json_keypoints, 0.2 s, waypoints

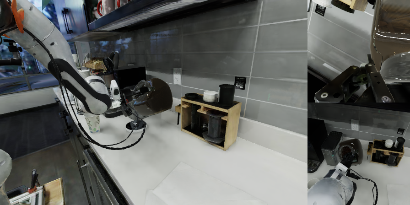R 638 183 246, 97 -22 9, 24 89 -40, 21. Camera 228 -463 445, 51 79 -34, 83 -56 -6
{"arm": {"points": [521.7, 209.3, 235.4, 633.5, 164.9, 254.1, 643.2, 201.1, 237.7]}}

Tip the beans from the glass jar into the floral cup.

{"arm": {"points": [547.1, 208.3, 239.9, 662.9, 179.7, 256.4, 666.6, 198.5, 250.3]}}
